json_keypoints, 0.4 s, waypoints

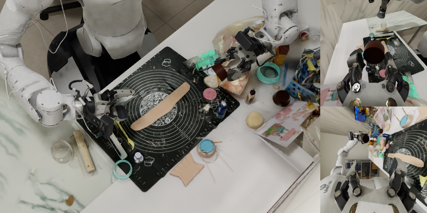R 372 -116 260, 26 94 -24, 17 -29 -94, 91. L 402 220 253, 9 -97 -24, -99 -7 -9, 58. Camera 952 -301 1424, -40 21 -89, 46 89 0
{"right": {"points": [341.1, -228.6, 288.4, 362.5, -100.4, 311.8, 381.8, -132.2, 207.7]}, "left": {"points": [391.3, 336.1, 282.0, 363.2, 217.4, 249.7, 440.5, 222.7, 257.0]}}

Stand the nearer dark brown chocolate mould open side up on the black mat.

{"right": {"points": [354.8, -158.8, 272.8, 375.1, -37.7, 321.0, 379.4, -44.6, 211.5]}, "left": {"points": [380.4, 266.8, 257.1, 378.0, 145.6, 262.6, 414.6, 150.5, 263.8]}}
